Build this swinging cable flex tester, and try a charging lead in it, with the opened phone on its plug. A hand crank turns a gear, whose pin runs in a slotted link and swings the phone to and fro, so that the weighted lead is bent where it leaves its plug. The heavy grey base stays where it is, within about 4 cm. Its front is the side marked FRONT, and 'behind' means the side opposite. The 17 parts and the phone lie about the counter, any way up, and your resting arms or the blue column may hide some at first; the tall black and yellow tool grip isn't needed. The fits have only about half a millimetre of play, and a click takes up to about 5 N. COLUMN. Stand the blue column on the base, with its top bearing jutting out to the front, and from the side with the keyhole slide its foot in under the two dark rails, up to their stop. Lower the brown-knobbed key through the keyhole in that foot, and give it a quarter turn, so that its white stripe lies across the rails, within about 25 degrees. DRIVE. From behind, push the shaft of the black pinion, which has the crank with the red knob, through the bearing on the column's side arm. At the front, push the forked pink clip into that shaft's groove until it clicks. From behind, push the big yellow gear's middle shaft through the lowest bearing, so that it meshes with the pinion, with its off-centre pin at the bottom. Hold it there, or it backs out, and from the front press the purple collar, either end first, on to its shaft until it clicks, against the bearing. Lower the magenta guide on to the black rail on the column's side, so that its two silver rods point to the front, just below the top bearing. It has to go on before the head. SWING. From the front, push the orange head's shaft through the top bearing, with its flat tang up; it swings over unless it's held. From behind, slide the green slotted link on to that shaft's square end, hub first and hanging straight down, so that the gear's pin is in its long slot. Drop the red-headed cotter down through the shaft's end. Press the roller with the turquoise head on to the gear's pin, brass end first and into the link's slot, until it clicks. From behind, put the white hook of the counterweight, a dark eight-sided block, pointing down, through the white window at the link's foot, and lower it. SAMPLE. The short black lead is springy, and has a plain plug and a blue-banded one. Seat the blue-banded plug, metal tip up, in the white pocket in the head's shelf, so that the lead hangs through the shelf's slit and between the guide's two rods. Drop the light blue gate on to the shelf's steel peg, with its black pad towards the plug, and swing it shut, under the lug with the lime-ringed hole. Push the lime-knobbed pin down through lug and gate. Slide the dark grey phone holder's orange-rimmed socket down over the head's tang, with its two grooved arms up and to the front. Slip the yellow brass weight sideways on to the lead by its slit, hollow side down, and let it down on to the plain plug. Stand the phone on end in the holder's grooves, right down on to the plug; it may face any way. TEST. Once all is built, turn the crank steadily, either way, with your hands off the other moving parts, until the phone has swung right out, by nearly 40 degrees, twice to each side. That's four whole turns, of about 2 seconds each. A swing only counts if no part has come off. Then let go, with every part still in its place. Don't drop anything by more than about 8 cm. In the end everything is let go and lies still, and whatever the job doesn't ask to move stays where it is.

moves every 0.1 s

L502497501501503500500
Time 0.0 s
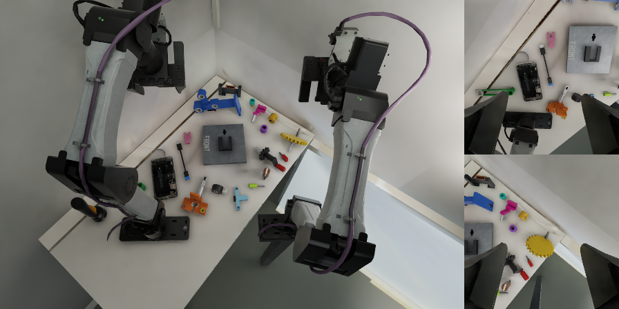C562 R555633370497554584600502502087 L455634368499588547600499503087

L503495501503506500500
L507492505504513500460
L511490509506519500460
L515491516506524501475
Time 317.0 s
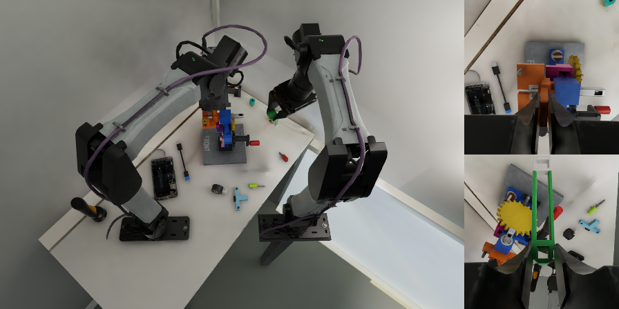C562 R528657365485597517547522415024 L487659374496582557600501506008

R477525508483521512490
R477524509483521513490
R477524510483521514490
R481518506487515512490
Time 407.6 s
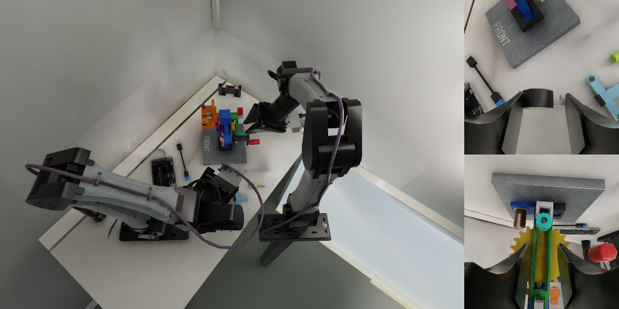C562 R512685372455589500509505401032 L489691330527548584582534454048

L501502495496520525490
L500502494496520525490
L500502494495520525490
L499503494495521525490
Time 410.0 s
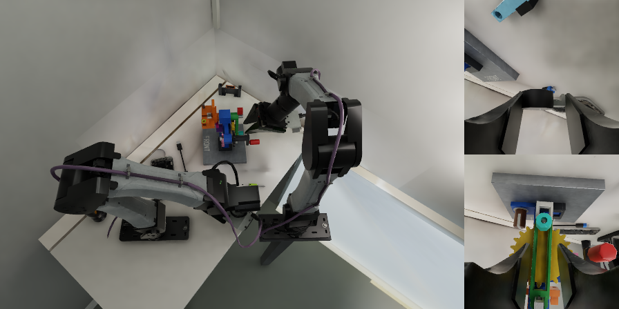C562 R512685372455589500509505401032 L483697324499592539442531425048

L494518489490525522490
L493518489490524521490
L494515490491519516490
L495513489492517514490
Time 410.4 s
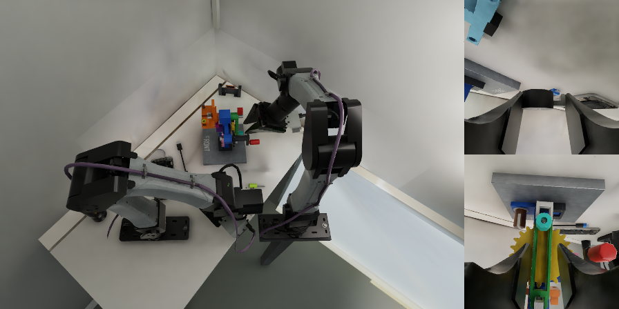C562 R512685372455589500509505401032 L483700324492593536426519435048

L495514489493517514490
L494516489493517516490
L493515490493514513490
L494514491494512512490
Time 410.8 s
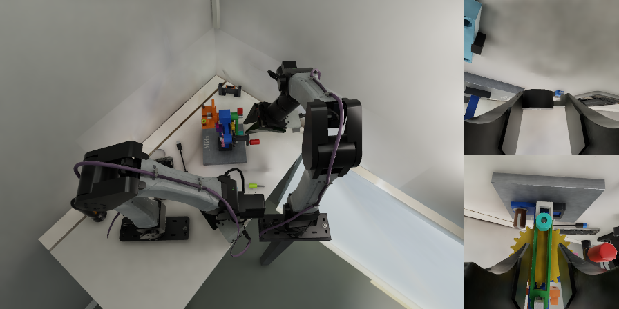C562 R512685372455589500509505401032 L483702323488593535418510444048

L494514490494512511490
L493513490494510510490
L494511491494507508490
L494510492495505506490
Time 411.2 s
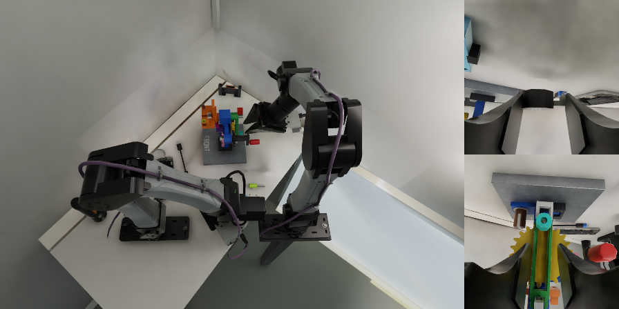C562 R512685372455589500509505401032 L483703323486592535414506449048

L493510492495504506490
L493510492495504506490
L493510492495504506490
L494509493495503505490
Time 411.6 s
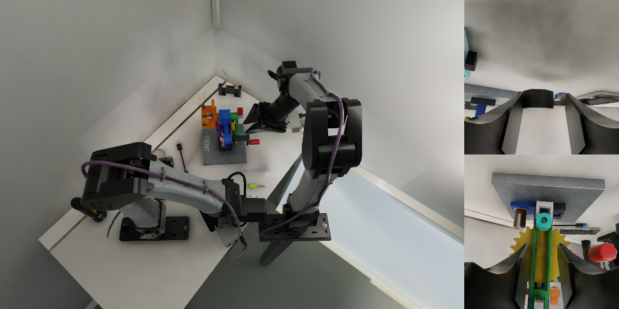C562 R512685372455589500509505401032 L483704322484593534413503451048

L494506495496502503490
L495504497498501502490
L496503499
hold
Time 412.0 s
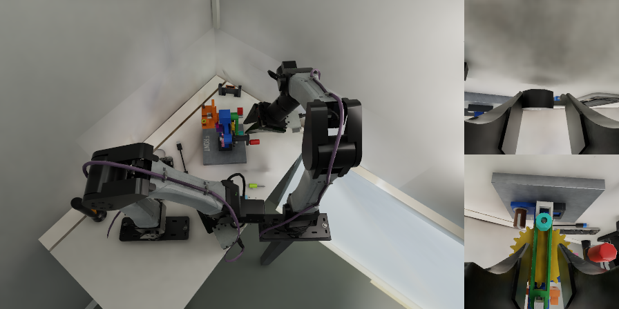C562 R512685372455589500509505401032 L481705321482593531412499452048

hold
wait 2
L500501500500499500490
L500503500500498500490
L499506500500497501490
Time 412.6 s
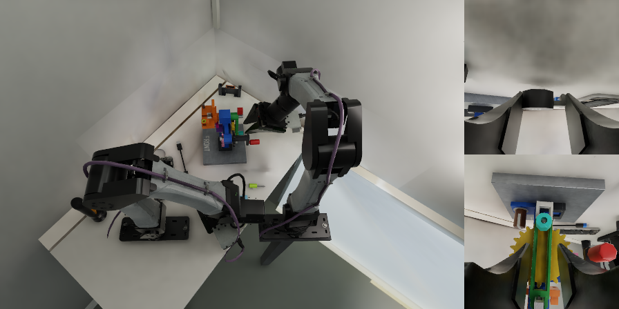C562 R512685372455589500509505401032 L481706321482593531412499453048

L499508500500496501490
L498507500500496500490
L499505500500496499490
L499504501501496499490
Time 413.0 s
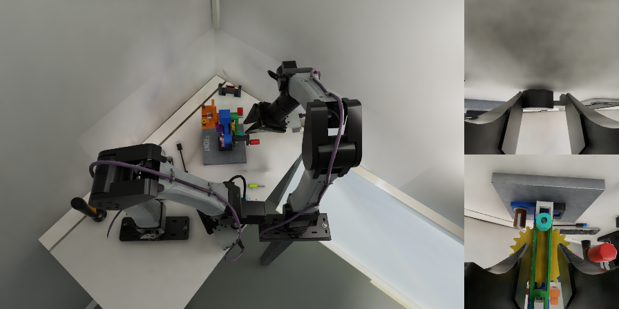C562 R512685372455589500509505401032 L481708321481593531412498452048

L499504501501496499490
L499504501501496499490
L499502501501497499490
L499501501500497499490
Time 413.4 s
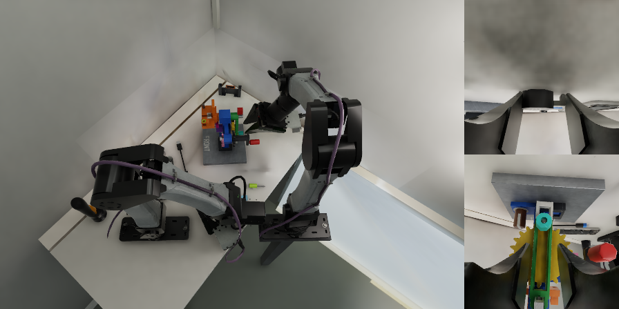C562 R512685372455589500509505401032 L481708321481593531412498452048

L499501501500497499490
L499501501501497499490
L499501501501497499514
L499501501500497499514
L499500501500498500511
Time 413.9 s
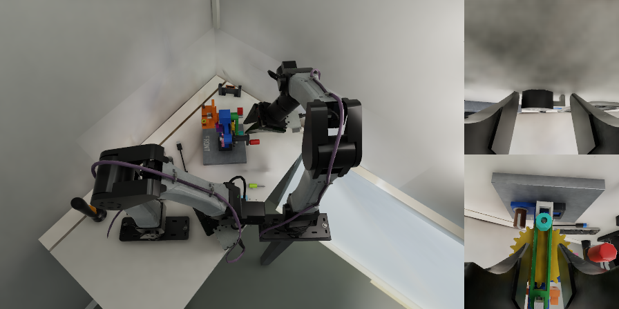C562 R512685372455589500509505401032 L481709321481593531413499451060

hold
hold
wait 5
L501497498
L501494497
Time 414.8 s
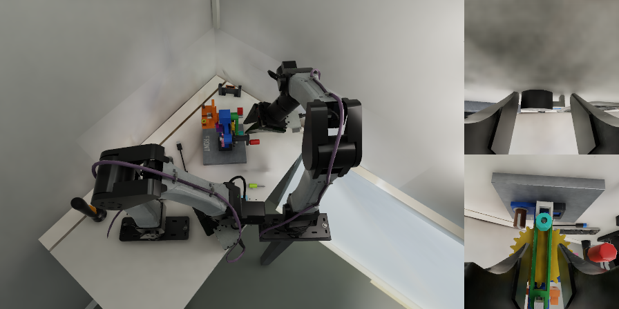C562 R512685372455589500509505401032 L481709321481593531413499450061

L503484494
L505474491
L508465490499499496500
L507461490497498493500
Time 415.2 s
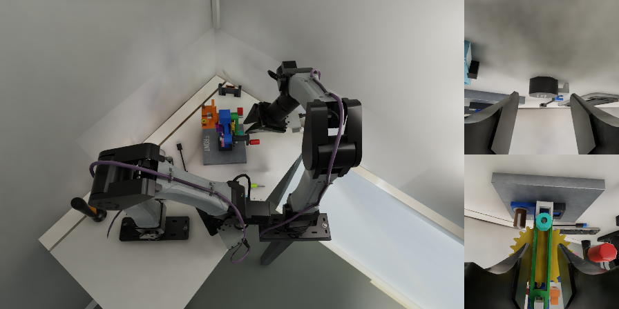C562 R512685372455589500509505401032 L484703320483593531414502448061

L502466493496492491500
L500474496495487490500
L497483498495482491500
L497488499495479491500
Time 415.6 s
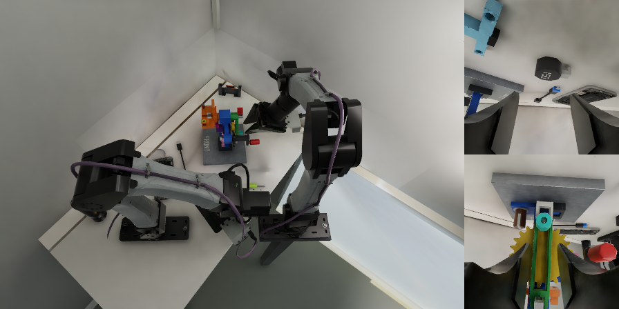C562 R512685372455589500509505401032 L485696320489595527422509438061

L500489498495477490500
L502489498495476489500
L503490498495475488500
L503490498495475489500
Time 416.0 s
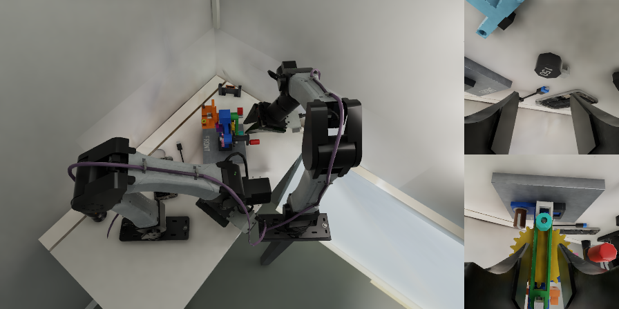C562 R512685372455589500509505401032 L484695321490597523440513421061

L503491498495475489500
L504491498495475489500
L504491498495475490500
L505491498495474490500
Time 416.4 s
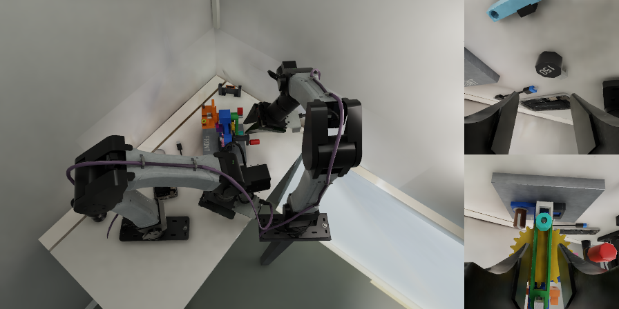C562 R512685372455589500509505401032 L484695322492598518464514408061

L506492498496474490500
L504493498496474491500
L504495498496474491500
L505496499495474491500
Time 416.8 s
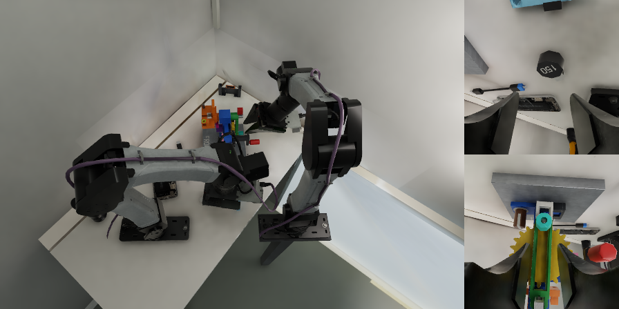C562 R512685372455589500509505401032 L483694323494599514491513401061

L507497500495474491500
L508497500495474491500
L510499500495474492500
L511501501495474492500
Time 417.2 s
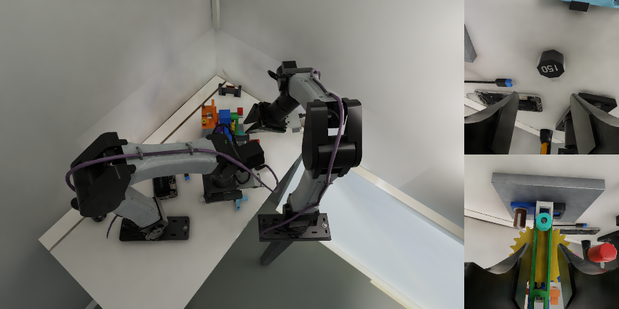C562 R512685372455589500509505401032 L482695324494599509518510402061

L511504501495476492500
L512505501496477492500
L514504501497483492500
L513504500497486493500
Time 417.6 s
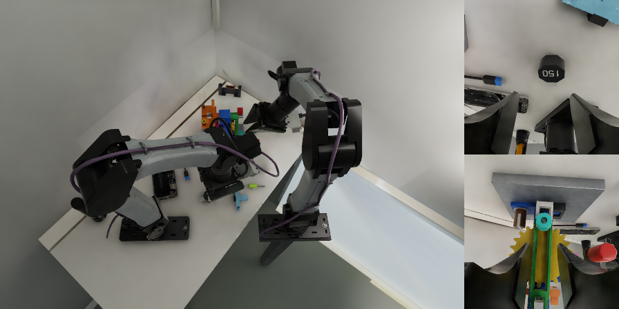C562 R512685372455589500509505401032 L482696325496600505539506408061

L512504500497488494500
L511503500497492494500
L510502499498495495500
L510501499499498495500
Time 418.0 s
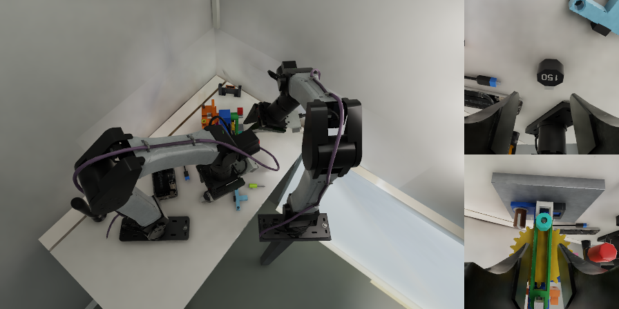C562 R512685372455589500509505401032 L483697325497600503547504412061

L509500499499499496500
L509500499499500496500
L509500499499500496500
L508500499499500496500
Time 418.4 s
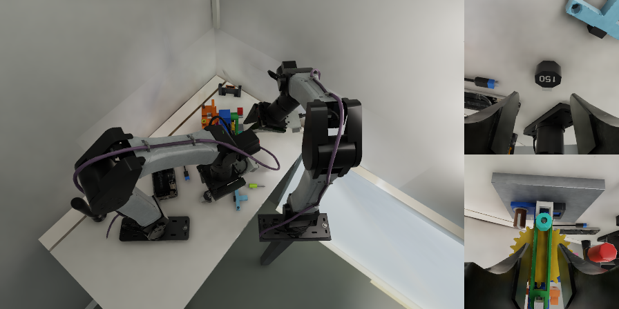C562 R512685372455589500509505401032 L484698325498600502548503412061

L506500500
L504499500
L502499500
hold
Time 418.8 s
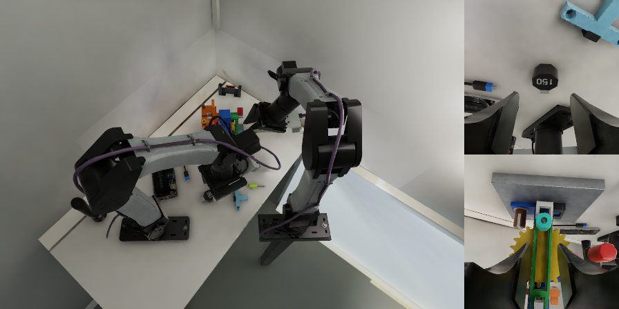C562 R512685372455589500509505401032 L485698324500600502548501412061

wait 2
L500502501
L499505500
L498513500
L495518498499501501500
L493519497
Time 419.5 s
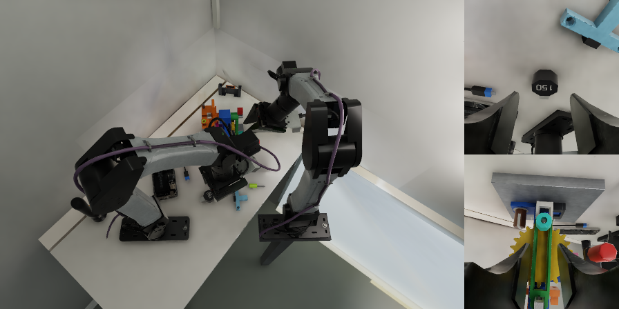C562 R512685372455589500509505401032 L485700325502600502548501412061

L493518497
L495516498
L494515498
L494513498
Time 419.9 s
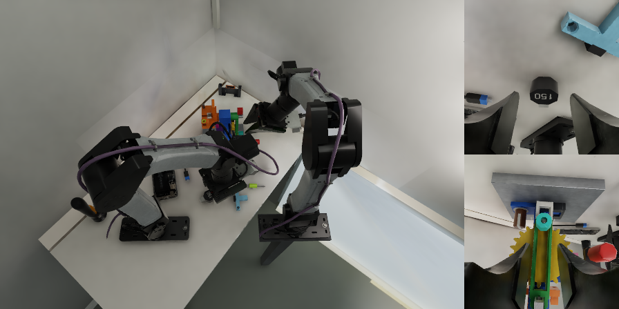C562 R512685372455589500509505401032 L485704324502600502548501412061

L494512498
L494513498
L493512498
L493511498
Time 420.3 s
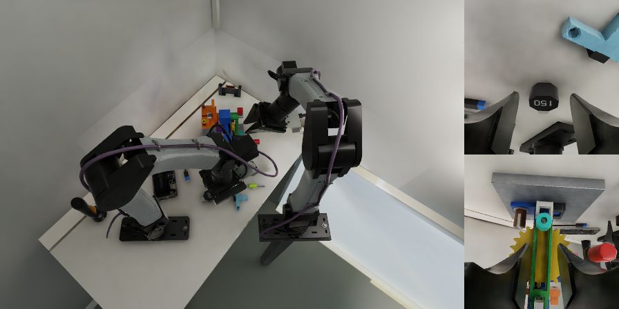C562 R512685372455589500509505401032 L485706324502600502548501412061

L493509498
L493508498
L492507497
L492506497
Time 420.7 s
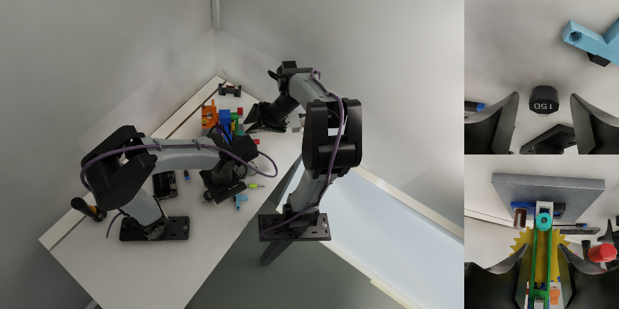C562 R512685372455589500509505401032 L485707325503600502548501412061

L492506497
L492506497
L493504497
L496502499
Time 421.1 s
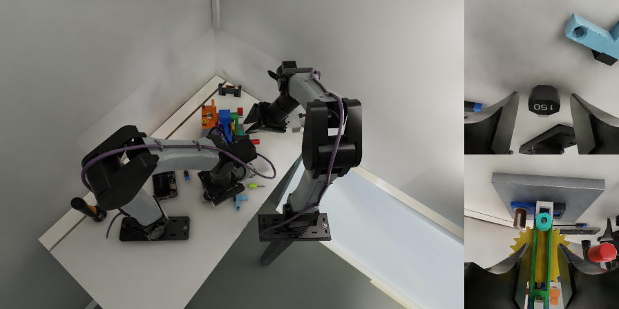C562 R512685372455589500509505401032 L484708324501600501548501412061

hold
hold
hold
L499500500499500500460
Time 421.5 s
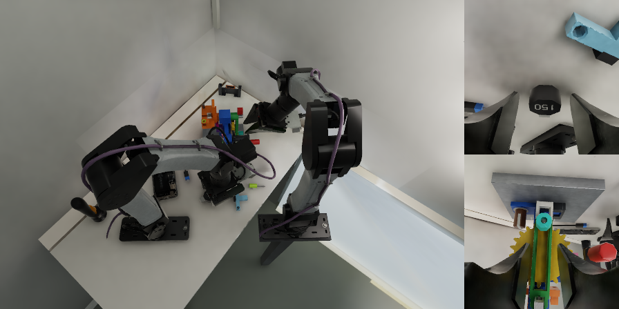C562 R512685372455589500509505401032 L484708324501600501547501412053

L500500499500500500460
L500500499500500500476
L499500500500500500487
L499500500500500500487
L500500500500500500487
L499493499
L499485499
L499474499
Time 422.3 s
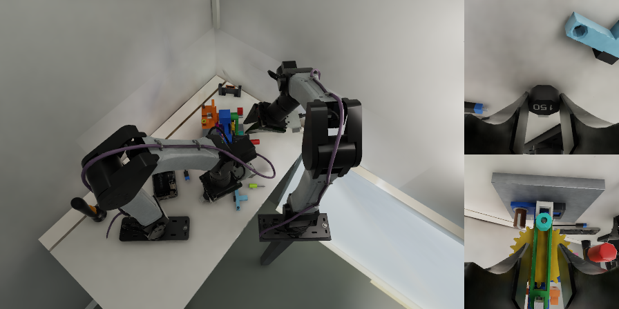C562 R512685372455589500509505401032 L483708324500600500547500412034

L499463499
L501465501
L501474501
L497484498
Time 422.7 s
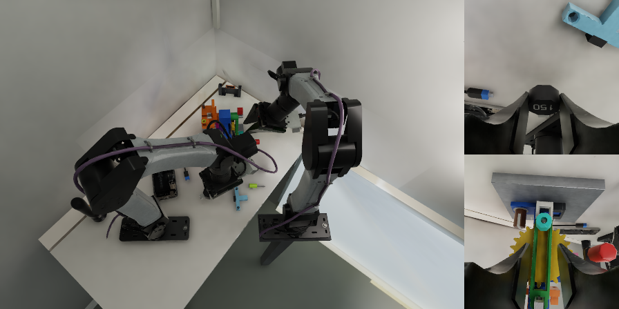C562 R512685372455589500509505401032 L484702324501600501547500412034

L497488498
L499488500
L501488500
L502489501
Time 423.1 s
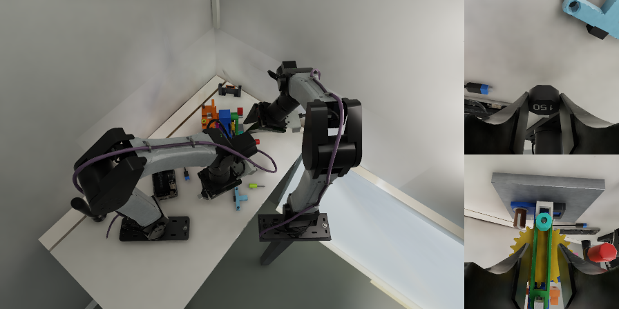C562 R512685372455589500509505401032 L483700323500600500547500412034

L502492501
L501496500
hold
hold
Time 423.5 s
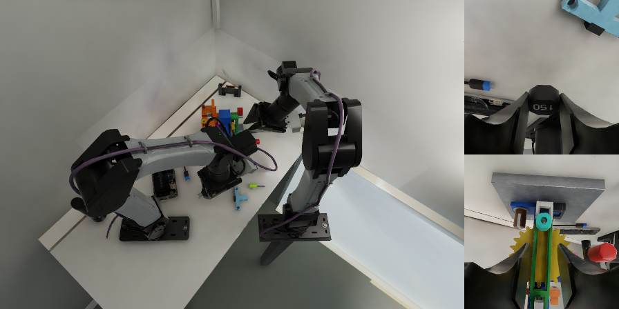C562 R512685372455589500509505401032 L483698323500600500547500412034

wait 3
R504494499503499499500
R508487497506498498500
R516476493511497494500
R524466489514496491500
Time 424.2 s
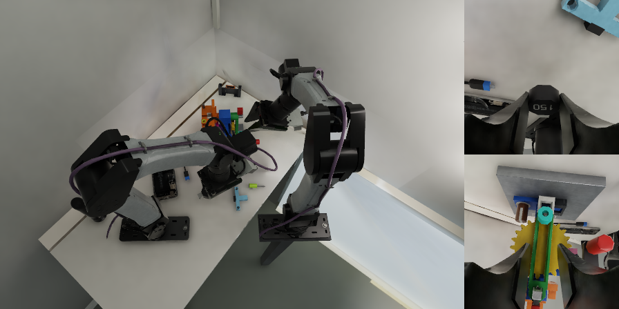C562 R513681372456589506510512401032 L483698324500600501547500412034

R524471488513496490500
R528475484511495487500 L503496500501501497490
R531477483511494485500 L504491500502502495490
R528480485510495486500 L505490500502502494490
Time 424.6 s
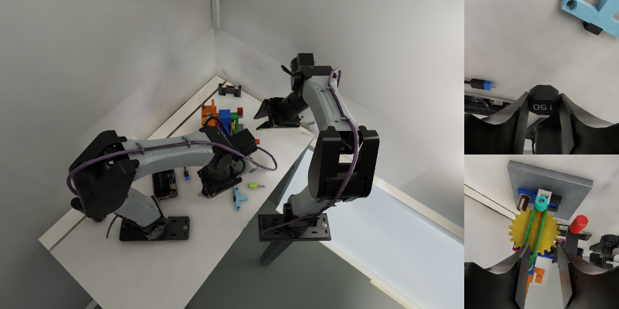C562 R521672368463591517515523404032 L484697324503600502547500412034

R532478484511494483500 L508480499503503489490
R535478482511493481500 L510473498504505485490
R531483486509494483500 L509476498503505487490
R533484485509494481500 L511471499503505486490
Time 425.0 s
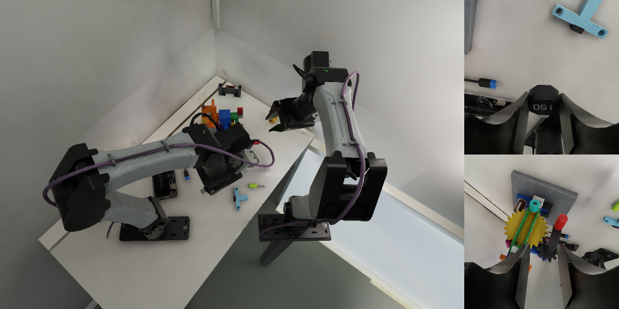C562 R529666363474593525522531408032 L486689324517598508545499411034

R535485484508493479500 L514468501503506485490
R532487486507494481500 L513471501503505486490
R533486487507494481500 L517467504502505485490
R533487487506494480500 L519466506501504486490
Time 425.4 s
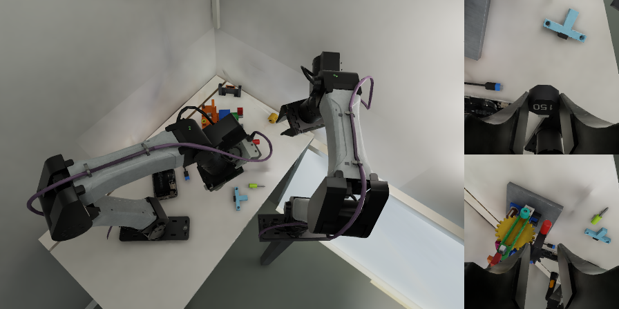C562 R536663358486594530532533411032 L490679325531595510541496409034

R535487487506494480500 L522464508501503486490
R537485487507494479500 L526463512501502487490
R538483488507494479500 L528464514500502488490
R539482488506494478500 L530466518499501490490
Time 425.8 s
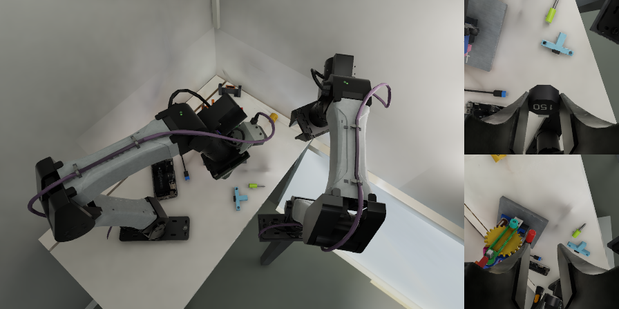C562 R545660354498594535540533415032 L496666329542590512540493409034

R530486493504495483500 L522481513499501494490
R530484496505494483500 L523487516498500496490
R532480497506493483500 L526487520498499497490
R537475497508493481500 L533482528498498496490
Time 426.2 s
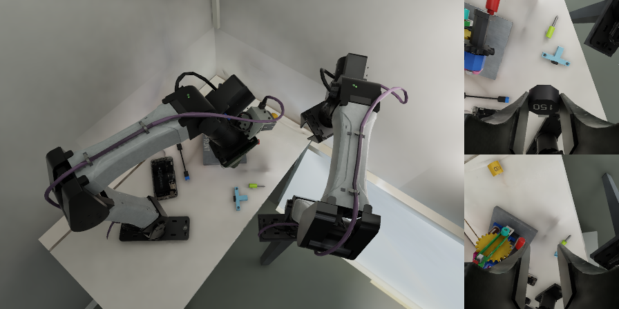C562 R552657352507592539548531418032 L502660334544589511542490410034

R533474499508493482500 L537486534499499498490
R528477500507494484500 L535492535500501500490
R523480503506494487500 L532498535500502502490
R519484504505496489500 L529505535500505504490
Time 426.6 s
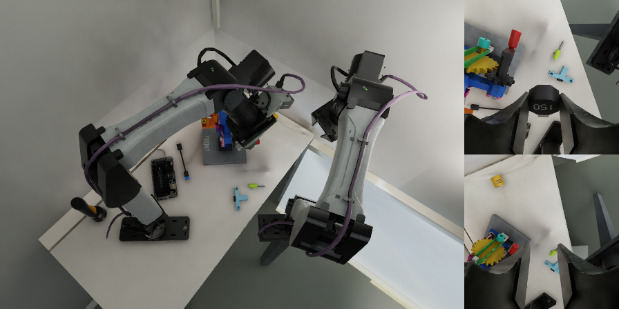C562 R558652351514589544555530422032 L512657345543590511543491410034

R514486505505497491500 L527509537501507505490
R511489505504498493500 L526513537502508506490
R510489505504499494500 L523520537502509508490
R510489506504500494500 L521524537502510509490
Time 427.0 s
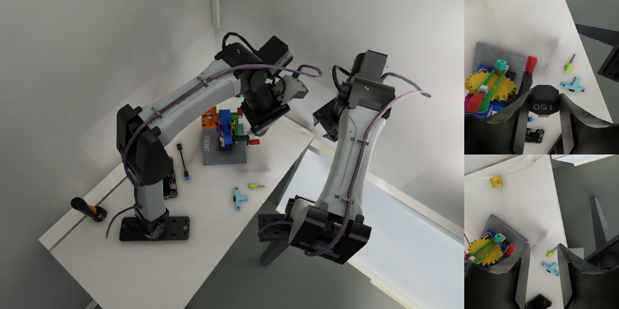C562 R559652351514588545557529424032 L520659356538592508537493407034

R510489506504500494500 L519528539503510509490
R509491505504501495500 L514534538503510510490
R507495504503501496500 L510538537503511511490
R505497504502501497500 L508540536503511512490
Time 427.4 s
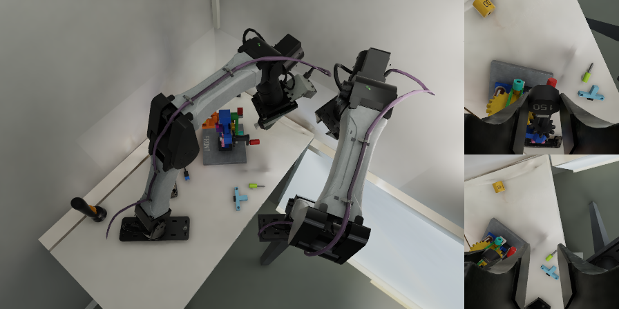C562 R561650352517587547558529424032 L526668366532595505528496404034

R503497503 L504544532503512512490
R502498502 L499548528502513513490
R500498501 L495549524501513514490
L492550520501513514490
